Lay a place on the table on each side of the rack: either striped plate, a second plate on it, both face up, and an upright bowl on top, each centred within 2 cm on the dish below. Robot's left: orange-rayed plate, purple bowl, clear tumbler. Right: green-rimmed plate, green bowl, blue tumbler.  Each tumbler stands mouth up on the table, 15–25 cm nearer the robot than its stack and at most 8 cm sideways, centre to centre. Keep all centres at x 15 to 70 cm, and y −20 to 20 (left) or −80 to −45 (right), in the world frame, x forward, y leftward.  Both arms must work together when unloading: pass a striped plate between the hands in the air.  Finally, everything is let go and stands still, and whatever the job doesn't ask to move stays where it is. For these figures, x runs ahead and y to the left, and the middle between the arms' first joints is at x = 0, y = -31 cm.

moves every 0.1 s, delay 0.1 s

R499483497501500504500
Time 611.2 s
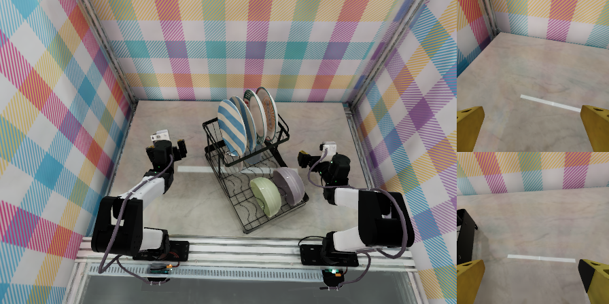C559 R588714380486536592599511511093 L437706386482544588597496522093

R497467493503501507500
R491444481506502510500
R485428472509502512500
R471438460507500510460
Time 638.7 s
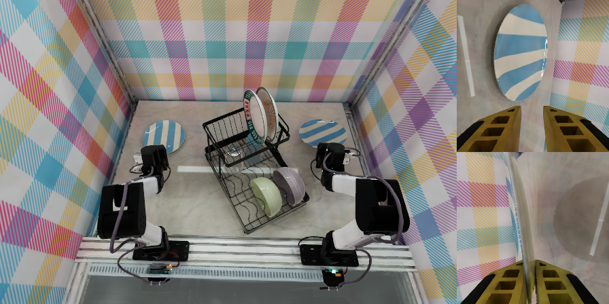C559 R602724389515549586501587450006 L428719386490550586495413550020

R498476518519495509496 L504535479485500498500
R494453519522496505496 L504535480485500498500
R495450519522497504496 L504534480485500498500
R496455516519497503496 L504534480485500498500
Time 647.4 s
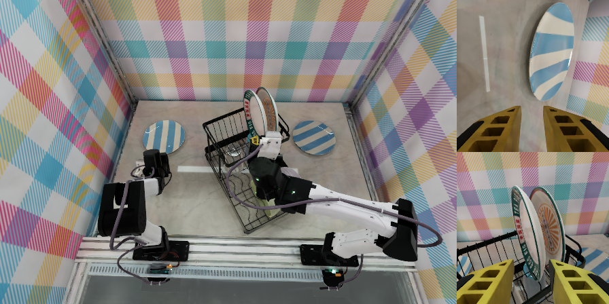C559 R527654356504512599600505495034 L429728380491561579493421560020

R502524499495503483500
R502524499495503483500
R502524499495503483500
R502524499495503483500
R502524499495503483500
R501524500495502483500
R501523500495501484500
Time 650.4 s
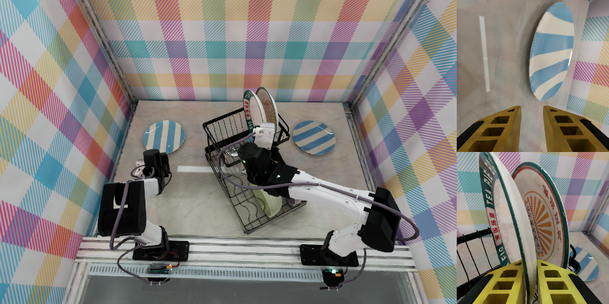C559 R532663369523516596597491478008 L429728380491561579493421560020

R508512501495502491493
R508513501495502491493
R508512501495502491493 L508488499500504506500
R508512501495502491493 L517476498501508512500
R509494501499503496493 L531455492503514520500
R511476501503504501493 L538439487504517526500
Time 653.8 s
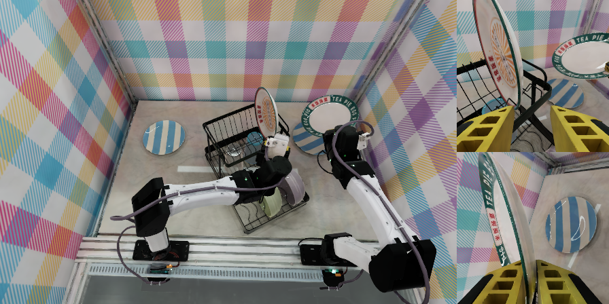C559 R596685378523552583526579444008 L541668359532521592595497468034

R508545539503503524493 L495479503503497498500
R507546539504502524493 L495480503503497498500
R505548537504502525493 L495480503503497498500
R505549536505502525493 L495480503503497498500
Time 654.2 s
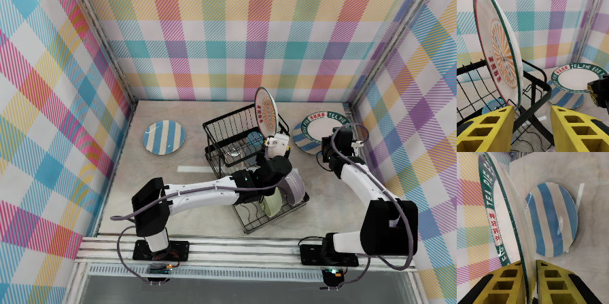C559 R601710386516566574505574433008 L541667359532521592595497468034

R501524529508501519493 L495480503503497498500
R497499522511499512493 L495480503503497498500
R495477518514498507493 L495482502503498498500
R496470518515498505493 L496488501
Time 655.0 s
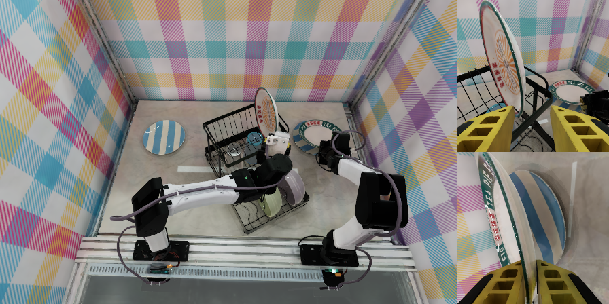C559 R602722390509569572492572431008 L541664360530519593595498470034

R499478511511499502493 L497493500
R498478511511499502493 L497493500
R498478511511499502493 L497493500
R499478511510499502493 L497494500
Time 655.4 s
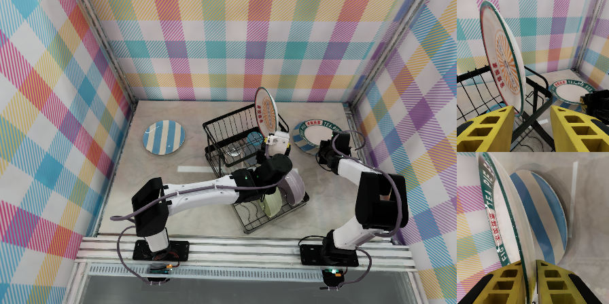C559 R602722390509569572492573432008 L541664360530519593595498470034

R500479510510499502493 L498494500
R500479510510499502493 L499496500
R499479510510499502493
R498479510510499502493
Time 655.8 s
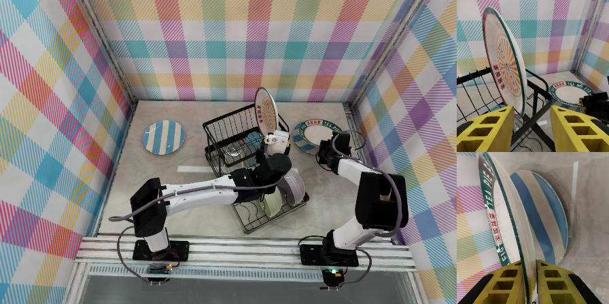C559 R602722390509568572492573432008 L540662360531518594595496470034

R498479510510499502493
R499479510510499502493
R500479510510499502493
R500479510510499502493
R499479510510499502493
R499479510510499502493
R499479510510499502493
R499479510510499502493
R499479510510499502493
R498480510510498502493
R499482508508499502493
R500485505506499501493
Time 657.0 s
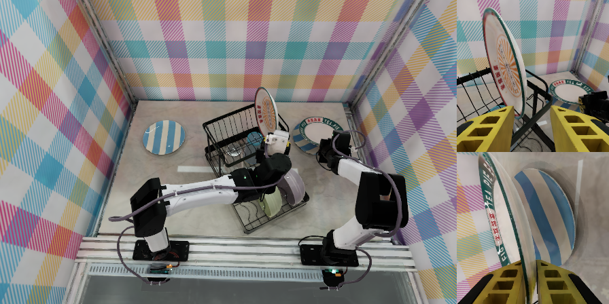C559 R602719392508565576492576435008 L540662360531518594595496470034

R501488503505500501493
R501489502504500500493
R501489502504500500493
R501489502504500500493
R501489502504500500493
R498500506505499499493 L494503510499497501500
R495511511505498498493 L488504519499495501500
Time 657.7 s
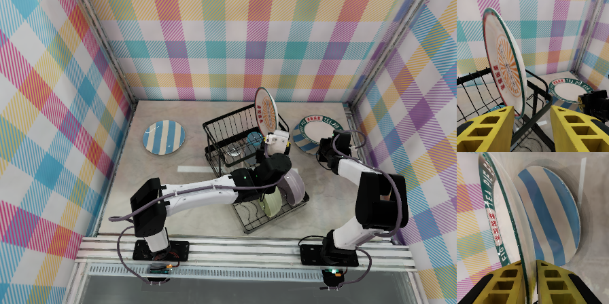C559 R602719393508564576492577437008 L540662360531518594595496470034

R494522513505498498493 L490506523499494501500
R495532515503498497493 L494511524499494502500
R494536510500498498493 L502513520498496503500
R495533506499498498493 L507519519498497504500
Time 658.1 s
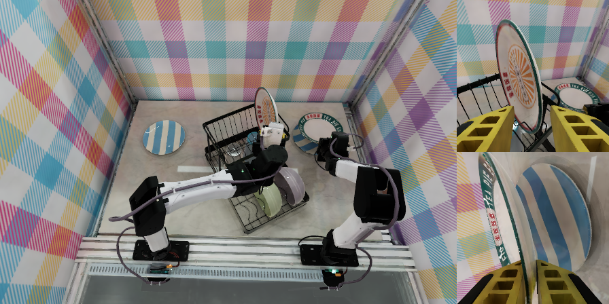C559 R601725396507560579493580440008 L537658366526515595597493475034

R496524504 L509526520497497505500
R498519504 L509530521497497506500
R498515503 L509528520497497506488
R497514502 L509525519497497505488
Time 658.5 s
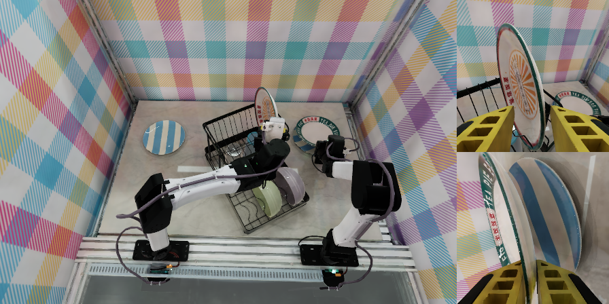C559 R601728397507559580493581441008 L538659371522516596597494478029

R497524493493499498514 L509523513497498504484
R497536484488499498511 L507524509497499505491
R497543479484499499509 L506526506497499506482
R497551473480499499500 L504527506497498506486
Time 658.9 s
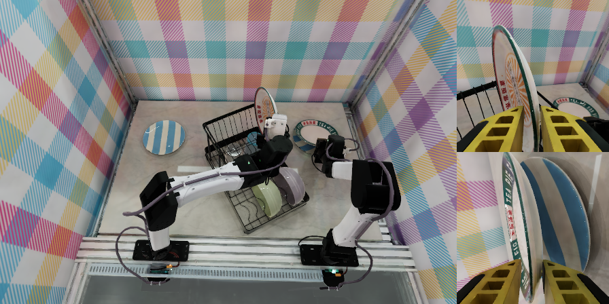C559 R601727398507557582493582443019 L540658373523515596597492478010

R496546467482499499500 L502527507497497507495
R496541460483499499500 L500526508497497508495
R496537452484499499500 L498508507500496506495
R496525452487499499500 L496490506503496504495
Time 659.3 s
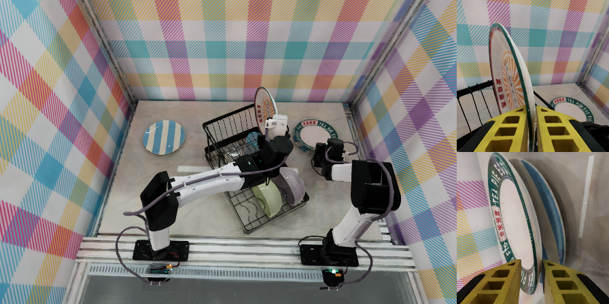C559 R600733391507562578493578438019 L541659372524515596597490477006

R496517449488499498500 L495474505505496504495
R495522440485499499500 L494459503507496503495
R498528437479496492500 L494447500510495502495
R500530439474494485500 L494441497512495502496
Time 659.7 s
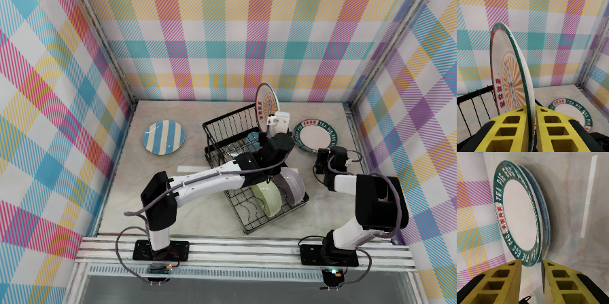C559 R599726381507557582494582443019 L541652373524513596597493476005

R499525437471488475500 L495440496513496501496
R499524429467483468500 L497439495514497500496
R496515430468480463523 L497449494513506502496
R494508437469478461524 L494458495512513504496
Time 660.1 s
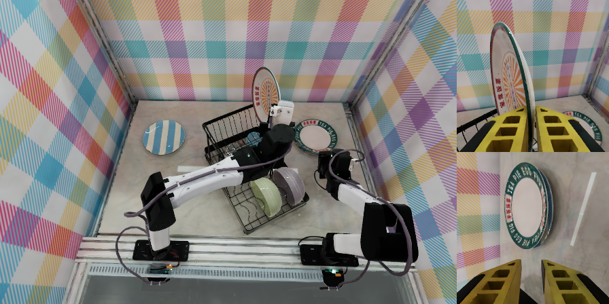C559 R597714373511557581521579442030 L539639373521505598598501479005

R488507442470476460513 L469468496510516513496
R486502448471475459500 L445472496510517520496
R482498453474473459500 L423476498510512522496
R481496455476473458500 L418480498510507522496
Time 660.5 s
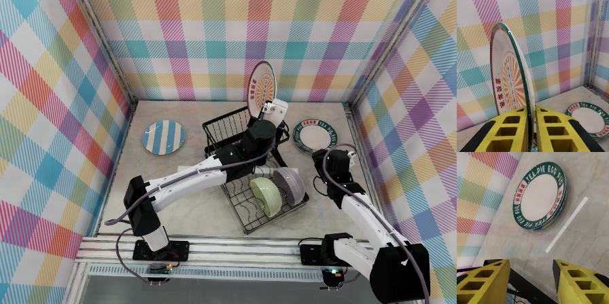C559 R587701365509557581558563449042 L525637374532508594592522467005

R479499457477473457500 L425493495509506522496
R479500458478473456500 L435507493507506524496
R480508461478473455500 L441521495505506526496
R481513463478474453500 L443527497504506527496
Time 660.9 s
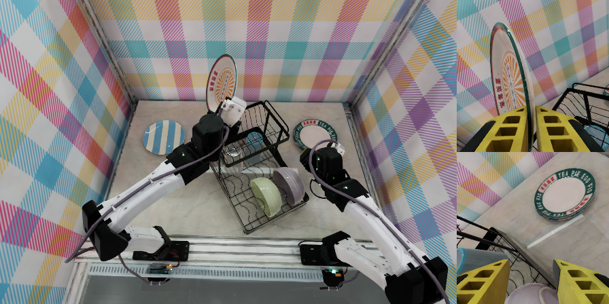C559 R573688359501557582587540471042 L496639374528511595584545470005

R480517464480474452500 L444528501504505526496
R479520466481474451500 L445527504504504525496
R480522467483474450500 L449526508504504524496
R481522468486474450500 L451526511504504523496
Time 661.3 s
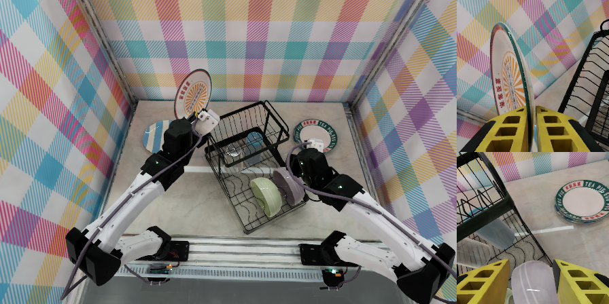C559 R557683353494560579599511499042 L472654377520524595569565469005

R479523468489473449500 L454531516502503522496
R478523469491473449500 L456536519501503522496
R477524470494473448500 L458537521500503522496
R477524471497474447500 L458539525500503522496
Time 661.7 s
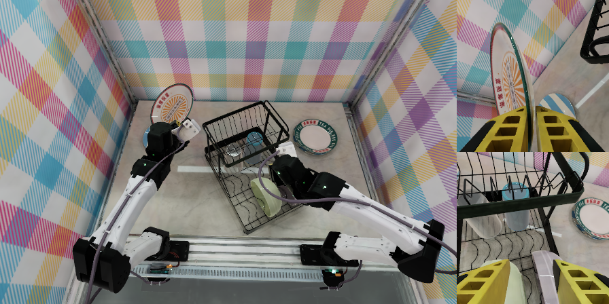C559 R540681346488563576594482530042 L452672381508538592553576464005

R479527472500475446500 L459542529499504523496
R481528474502476445500 L459543531499505523496
R487531478505478445500 L462543535499508524496
R490532482507479444500 L464543539499510524496
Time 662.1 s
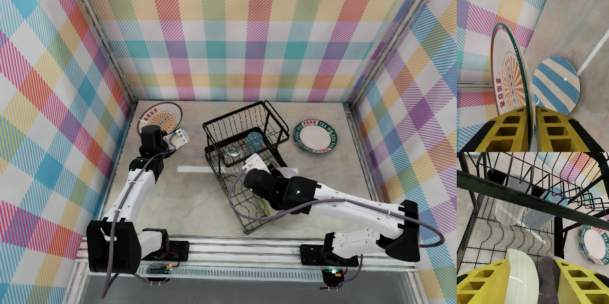C559 R523683339486564575572454552042 L436695386496556583536578449005

R497535487508481443500 L467544542500512525496
R501536492509483442500 L469544543500514525496
R508538497510485441500 L481520536506512518496
R514538501510486440500 L491495529511510511496
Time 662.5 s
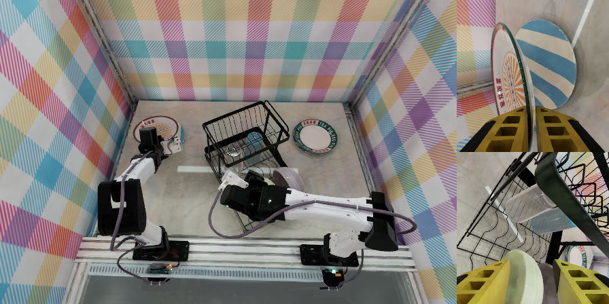C559 R513690336493562578541430559042 L425719392490569572514572432005

R519538504510487439500 L499473527516507506496
R522536507510488438500 L501467528519506504496
R525535509509489437500 L501470525517504502496
R527534510508489437500 L501472522515503501496
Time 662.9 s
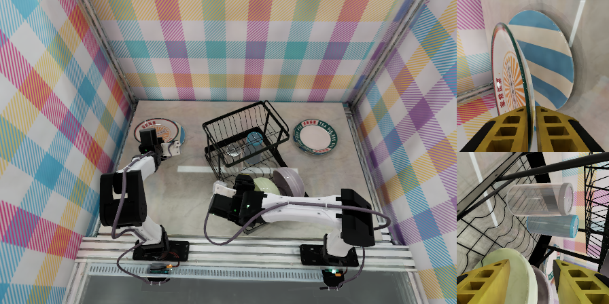C559 R511699338506556582507417556042 L425719393490567574508574434005

R528525506506492448500 L501474521514503500496
R528515503504495458500 L501475520514503500496
R528509501503497467500 L501475520514503500496
R527509500502498470500 L501475520514503500496
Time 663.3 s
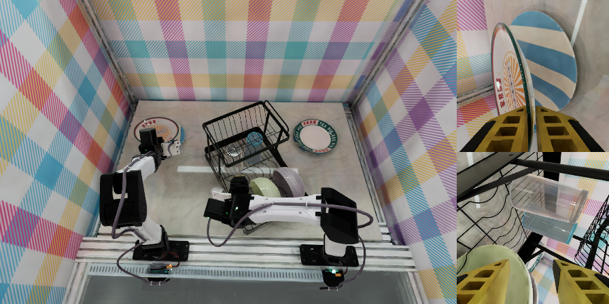C559 R512703340512552585486416553042 L425719394490567574508574434005

R527510500502499471500 L500475520514502500496
R527510499502499472500 L500475520514502500496
R526510499501499472500 L500475520514502501496
R526511499501499472500 L500475520514502501496
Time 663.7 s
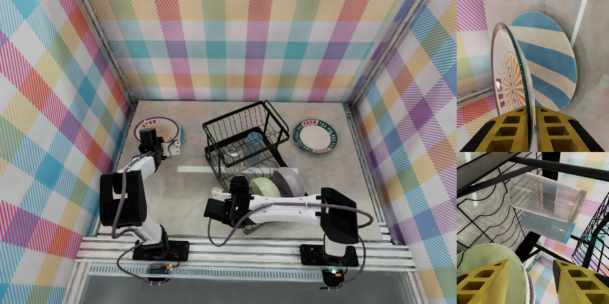C559 R512703340512551585485416552042 L425719394491567574508574434005

R526511499501500473500 L500475520514502500496
R526511499501500473500 L500475520514502500496
R526511499501500473500 L500475520514502500496
R526511499501500473500 L500475520514502500496
R526511499501500473500 L500475520514502500496
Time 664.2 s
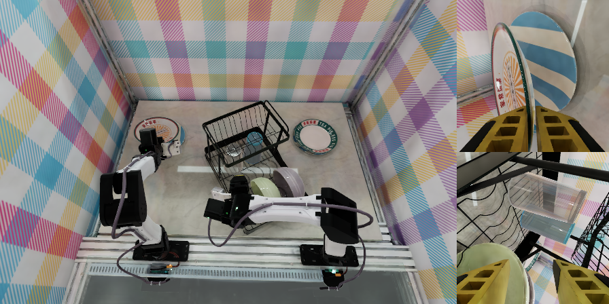C559 R512703340512551585484416552042 L425719394491566574507575434005

R526511499501500473500 L500475519514502501496
R525510498500500475500 L499477518512502501496
R524507498499500478500 L499481515510501501496
R522502497499500482500 L499484512509501501496
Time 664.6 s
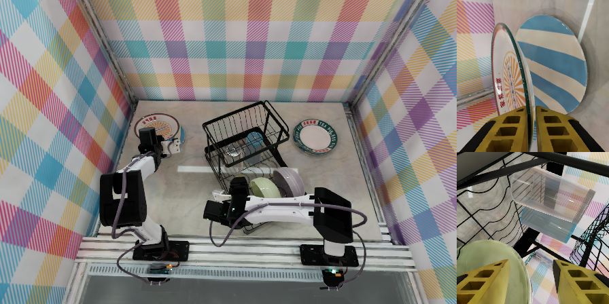C559 R514706340517548586476417551042 L426717396492563577507577437005

R520500497499500484500 L498484512508500501496
R519501497498499485500 L499484512508500501496
R519501497498500485500 L498484512508500501496
R518502497498500485500 L498484512508500501496
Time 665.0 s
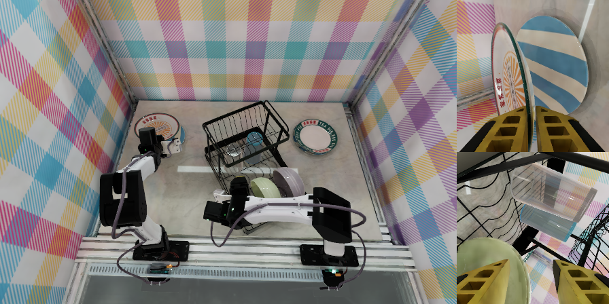C559 R514705341518547586475417550042 L426716396492563577507578437005

R518502497498500485500 L498485512508500501496
R518502496498500485500 L498484512508500501496
R519502496498500485500 L498484512508500501496
R519502496498500485500 L498484512508500501496
R531507500497502483500 L498501508508507497496
R543512503496504480500 L498518503508513493496
R549514505496505479500 L499531501508517491496
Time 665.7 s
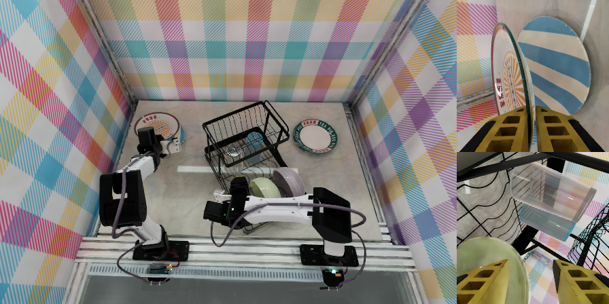C559 R515706341519547586475418550042 L424716397497560580508580441005

R552513507496506479500 L504543495505521489496
R546508507496506482500 L512538495504519491496
R540504506496505484500 L516525498505516494496
R537504505496505484500 L517512502507512497496
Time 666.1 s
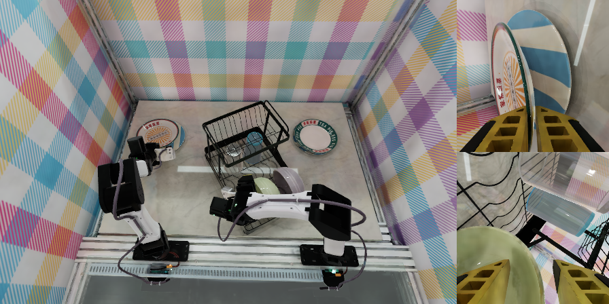C559 R523710345528547584473420554042 L422730395511561578509578438005

R536505504495505484500 L515508504507509498496
R532504501495503484488 L511506501506506499496
R528504497495502484488 L510508497503505499496
R525504494495500484493 L510508495502504498496
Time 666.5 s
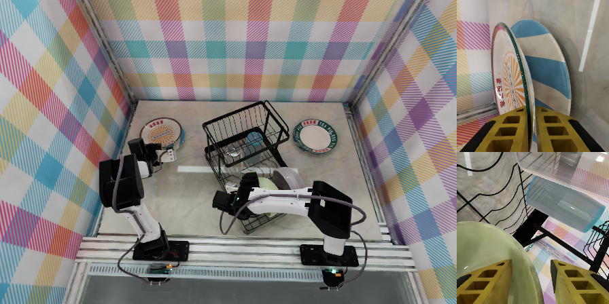C559 R526710348532547582475420555031 L423730397514557581506581442005

R524504493495500485500 L510508495501504498496
R524504493495500485500 L510508495501504498496
R524504493495500485500 L510509494500504498496
R524504493495500485470 L511519488495503496514
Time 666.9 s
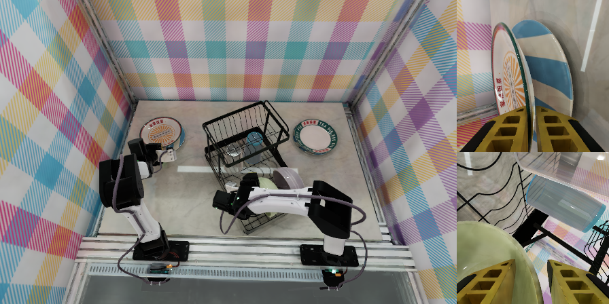C559 R526710348532547582475420555031 L423730397514556582506582443005

R524504493495500485470 L512529481490502495514
R523504493495500486486 L513533478488502494511
R521508495495502490489 L513539474485501493500
R521508495495502490489 L511534467486501494500
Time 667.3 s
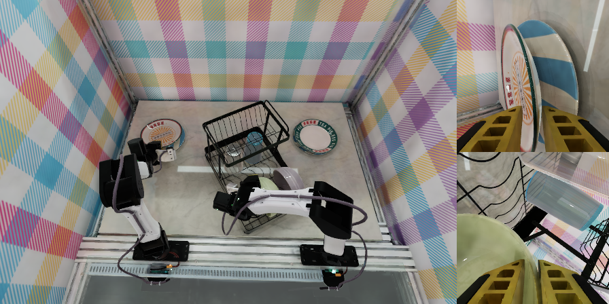C559 R527709347533545583470422555013 L423729398514554583505583444018

R520508495495502490489 L510530461487501494500
R513498495500501487490 L508527453488501494500
R505488495504500484490 L506519450490502495500
R502483494506499479490 L506513446491502494500
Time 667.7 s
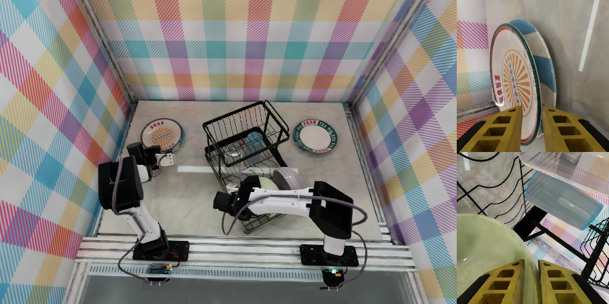C559 R527709347534545583470422554013 L421730391514556582506582443018

R500479495508498475490 L508516440488503493500
R502476496509496475490 L513525448486503492500
R504474497510495474490 L518532459484503491500
R508473498509492472490 L522540466483503490500
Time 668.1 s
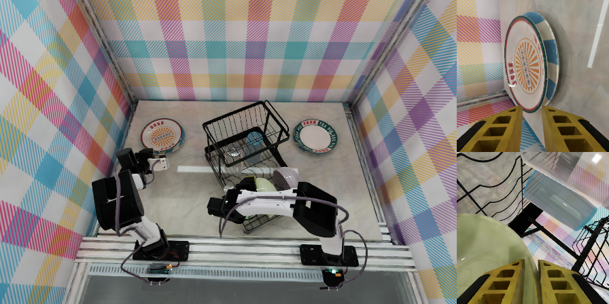C559 R525709346539536585461423551013 L418722385512551585504586449018

R511473498508490469490 L521544467482503490500
R514470498508488473490 L520543468482502490500
R517467499509485477490 L519541470482502490500
R515468499507487481490 L519541470482502490500
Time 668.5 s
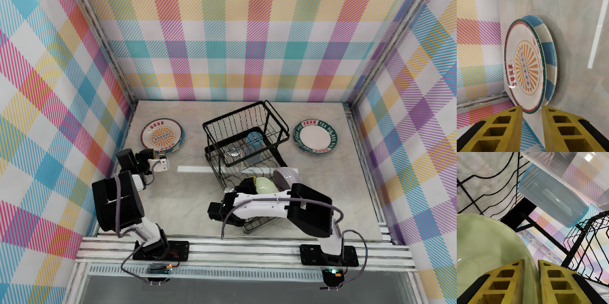C559 R526707346536526590448426542013 L418723384513551585504585448018

R511470499504492486490 L519541470482502490500
R504475501504495486490 L519540470483502490500
R505478501504496487490 L519539470483502490500
R506478501504497487490 L518539470483502490500
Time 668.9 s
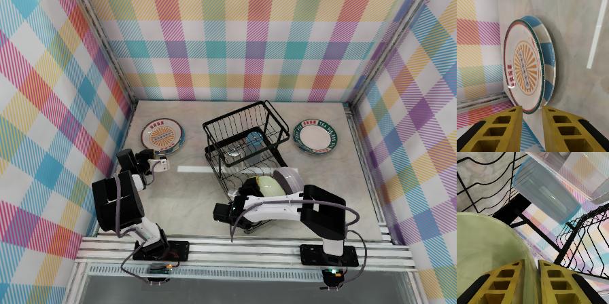C559 R527705345532525591446426540013 L418723384513552585504585448018

R507478500504497487490 L518540470483502490500
R508478500504497487490 L518539470483501490500
R508478500504497487490 L518540470483501490500
R508478500504497487490 L518540470483501490500
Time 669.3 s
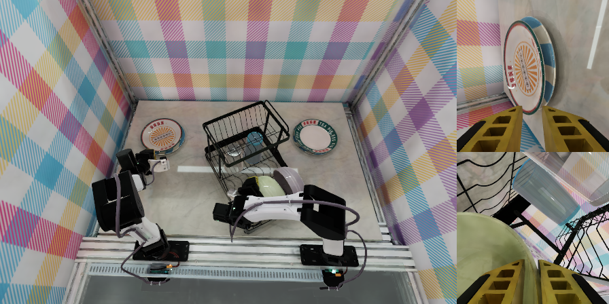C559 R527705345532526591445426540013 L419723384514551585503585448018

R509478500504497487490 L518540470483501490500
R509478500504497487490 L518540470483501490500
R509478500504498487490 L518540470483501490500
R509477500504498487490 L516536473484501491500
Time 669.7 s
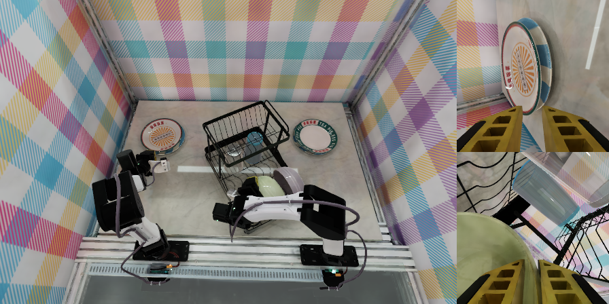C559 R526706345532526591445426540013 L419725382514553583504584446018

R509477500504498487490 L512527480487501493500
R509477500504498487490 L509519486490500494500
R509477500504498487490 L507516489492500495500
R509477500504498487490 L507515490492500496500
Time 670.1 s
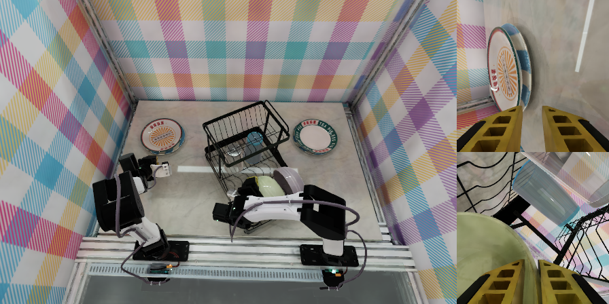C559 R526706345532526591445426540013 L421729379516558580506580441018

R509477500504498487490 L506515490492500496500
R509477500504498487490 L506515490492500496500
R509478500504498488490 L505514490493500496500
R508481499503498489490 L506514490493500496500
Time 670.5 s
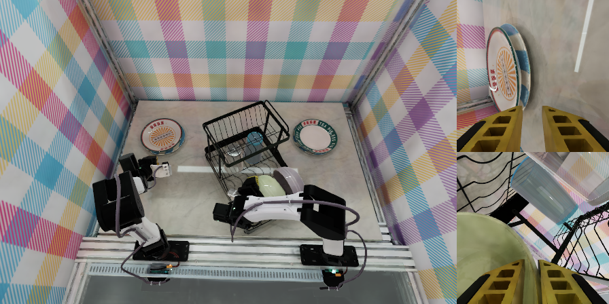C559 R527704346532522592442427537013 L421730379516558580507580440018

R507484499501498491490 L506514490493500496500
R507487499500499492490 L506514490493500496500
R507488498500499492490 L506514490493500496500
R506490498500499492490 L506514490493500496500
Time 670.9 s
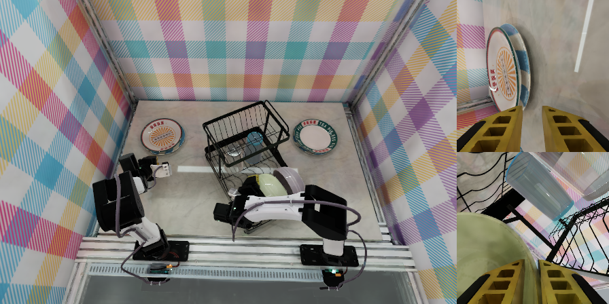C559 R527702346532520593441428536013 L421730379516558580507580440018

R506490498500499492490 L506514490493500496500
R506491498499499493490 L506514490493500496500
R506491498499499493490 L506513491493500496500
R506491498499499493490 L504510493495500497500
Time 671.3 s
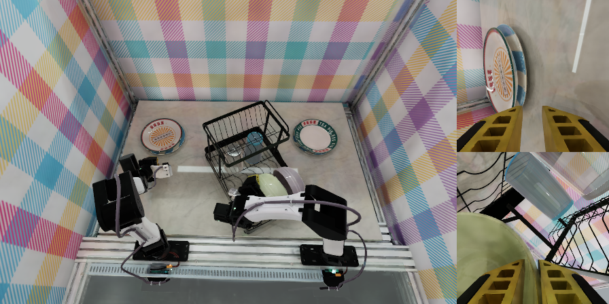C559 R527702346532520593441428536013 L422731377517561578508578438018

R506491498499499493490 L503507496497500498500
R506491498499499493490 L502505497
R506491498499499493490 L502504498
R506492498499499493490 L501504498
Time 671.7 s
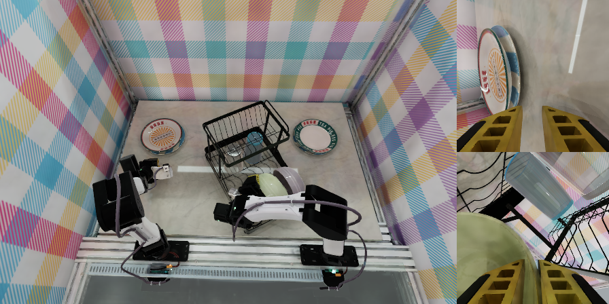C559 R528701346532520593440428536013 L422732377517562577508577437018

R505495499500500494490 L501503499
R503498499500500496490 L501503499
R501499499500500497490 L501503499
L501503499
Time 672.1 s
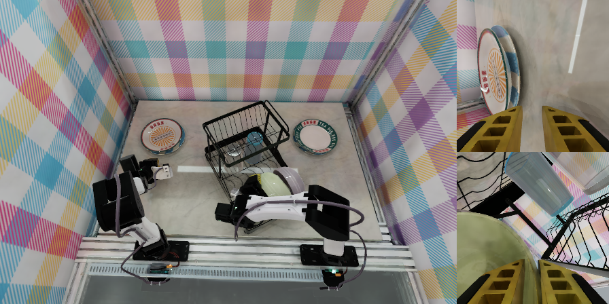C559 R529700345532519593437431536013 L422732377518562577508577437018

L501503499
L501503499
L501503499
L501502500
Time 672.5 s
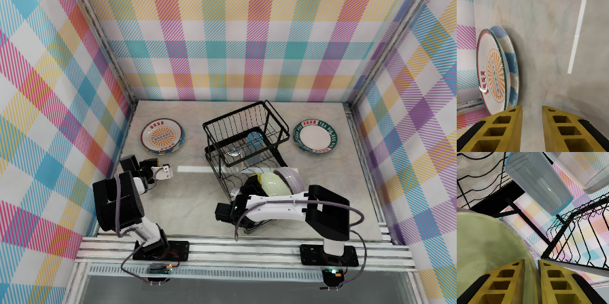C559 R529699345532519593437431536013 L422733376518562576508576436018

R500502500
R500503500
R500503500
R500503500
R500503500
R500503500
